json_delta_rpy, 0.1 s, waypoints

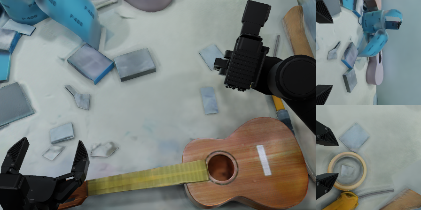R 542 -186 65, 45 -18 -88, -37 -93 0, 54. L 370 233 140, 95 -12 -29, -13 -99 0, 108. Camera 133 39 781, 42 -3 -91, -6 -100 0

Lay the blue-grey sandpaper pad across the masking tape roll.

{"right": {"position": {"x": -12.4, "y": 15.2, "z": -1.4}, "rotation": {"roll": 2.0, "pitch": 5.5, "yaw": 6.5}, "grip": 0.52}}
